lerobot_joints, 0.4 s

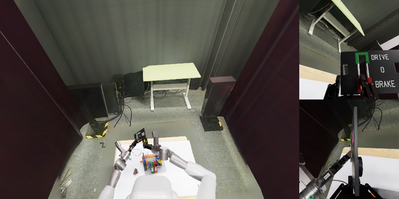R joints 42 31 -62 -101 98 20 -37, 500 44 270, 59 59 -56, 28 -80 -54, 6. L joints -8 22 23 -83 -75 11 -2, 575 126 201, 86 -46 -19, -14 -58 80, 44. Camera -55 -9 1386, 71 -2 -71, -6 -100 -3
{"right_j1.pos": 41.9, "right_j2.pos": 31.4, "right_j3.pos": -62.3, "right_j4.pos": -100.8, "right_j5.pos": 97.5, "right_j6.pos": 19.9, "right_j7.pos": -37.2, "right_grip.pos": 8, "left_j1.pos": -8.3, "left_j2.pos": 21.8, "left_j3.pos": 23.1, "left_j4.pos": -83.0, "left_j5.pos": -75.2, "left_j6.pos": 10.6, "left_j7.pos": -2.3, "left_grip.pos": 62}

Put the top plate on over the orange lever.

{"right_j1.pos": 41.9, "right_j2.pos": 31.6, "right_j3.pos": -62.3, "right_j4.pos": -100.7, "right_j5.pos": 97.6, "right_j6.pos": 19.9, "right_j7.pos": -37.1, "right_grip.pos": 0, "left_j1.pos": -8.2, "left_j2.pos": 21.7, "left_j3.pos": 23.1, "left_j4.pos": -83.1, "left_j5.pos": -75.1, "left_j6.pos": 10.5, "left_j7.pos": -2.2, "left_grip.pos": 84}
